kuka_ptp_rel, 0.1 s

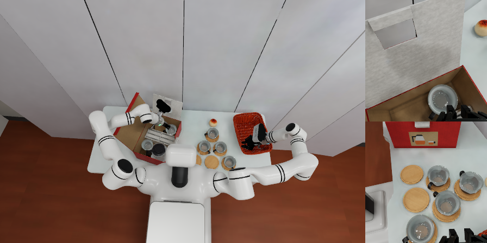R joints 20 46 -126 -68 131 73 -100, 288 -357 194, 10 49 -86, 98 -19 0, 17. L joints -59 -71 140 98 -70 -59 -30, 396 107 170, 30 -25 -92, -64 -77 -1, 16. Camera -180 -20 1355, 46 3 -89, 7 -100 1

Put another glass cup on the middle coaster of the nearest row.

R: GRIP(17.7)
L: PTP_REL {A1 1.29, A2 0.04, A3 0.05, A4 -0.23, A5 1.11, A6 1.05, A7 -1.06}
L: GRIP(15.6)
